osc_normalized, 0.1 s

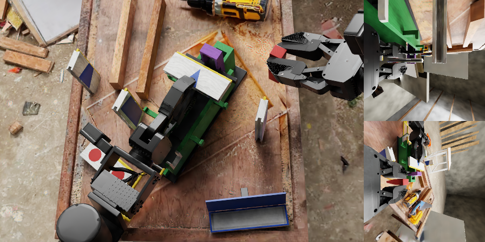R 469 -218 163, 70 57 -42, 63 -77 0, 22. L 483 -46 128, 63 -77 0, 0 0 100, 15. Camera 141 -52 849, 36 5 -93, -29 -94 -17

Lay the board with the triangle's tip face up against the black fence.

[0.000, 0.000, 0.000, 0.000, 0.000, 0.000, 0.86, 0.005, -0.003, -0.019, 0.000, 0.000, 0.000, 1.00]
